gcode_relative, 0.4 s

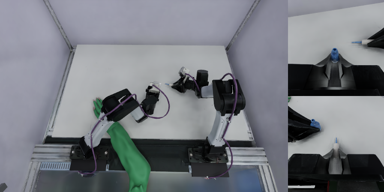R 417 -154 32, 44 84 -32, 88 -48 -3, 16. L 395 -31 29, 98 -19 -8, -19 -98 -7, 20. Camera -176 12 933, 49 2 -87, 2 -100 -1

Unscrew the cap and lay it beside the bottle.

T1 G91 G1 X5.9 Y1.5 Z-16.3 A4.1 B-1.1 C-1.3 S0.0
T2 G91 G1 X0.3 Y-0.3 Z-0.2 A-0.2 B0.0 C0.2 S0.0
